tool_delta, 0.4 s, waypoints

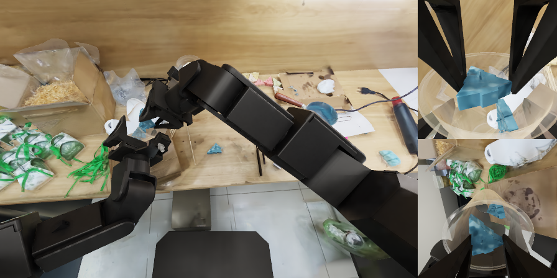R -137 359 261, -76 65 -7, 64 76 6, 38. L -174 391 264, -14 5 99, 64 77 6, 85. Base. Camera 594, 1 86 51, 100 -1 0

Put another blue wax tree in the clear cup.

R500502501501500499529 L500500500500500500494 B500500500
